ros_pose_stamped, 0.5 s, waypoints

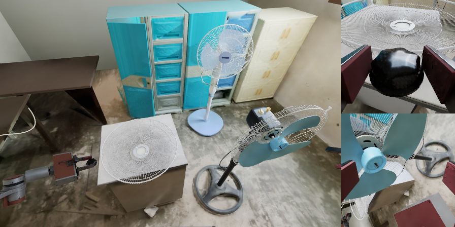R 387 -642 312, 67 30 -69, -44 -59 -68, 84. L 498 430 99, 48 -79 -38, -86 -51 0, 48. Base. Camera 62 3 886, 71 0 -70, -1 -100 0
right_pose: {position: {x: 0.3869, y: -0.6418, z: 0.3118}, orientation: {x: -0.849, y: 0.349, z: -0.274, w: 0.287}}
right_gripper: {position: 0.0840}
left_pose: {position: {x: 0.4982, y: 0.4305, z: 0.0992}, orientation: {x: 0.722, y: -0.410, z: 0.486, w: 0.274}}
left_gripper: {position: 0.0477}
base: {forward: 0.0000, left: 0.0000, turn_left: 0.000}

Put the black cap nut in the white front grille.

right_pose: {position: {x: 0.3869, y: -0.6418, z: 0.3119}, orientation: {x: -0.849, y: 0.350, z: -0.274, w: 0.287}}
left_pose: {position: {x: 0.5043, y: 0.4161, z: 0.1145}, orientation: {x: 0.743, y: -0.421, z: 0.452, w: 0.259}}
left_gripper: {position: 0.0057}
base: {forward: 0.0000, left: 0.0000, turn_left: 0.001}
